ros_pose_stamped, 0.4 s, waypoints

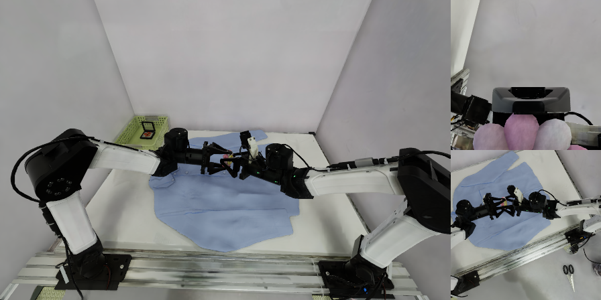R 285 -6 211, 54 82 -18, -75 57 34, 65. L 282 -1 210, 1 -99 -11, 35 -10 93, 53. Camera -172 4 652, 75 1 -66, 2 -100 2
right_pose: {position: {x: 0.2851, y: -0.0061, z: 0.2113}, orientation: {x: -0.240, y: 0.730, z: 0.397, w: 0.502}}
right_gripper: {position: 0.0648}
left_pose: {position: {x: 0.2818, y: -0.0010, z: 0.2102}, orientation: {x: 0.734, y: 0.138, z: -0.114, w: 0.656}}
left_gripper: {position: 0.0528}

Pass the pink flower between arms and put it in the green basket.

right_pose: {position: {x: 0.2831, y: -0.0062, z: 0.2213}, orientation: {x: -0.243, y: 0.718, z: 0.409, w: 0.508}}
right_gripper: {position: 0.0931}
left_pose: {position: {x: 0.2817, y: 0.0010, z: 0.2082}, orientation: {x: 0.735, y: 0.139, z: -0.112, w: 0.654}}
left_gripper: {position: 0.0476}
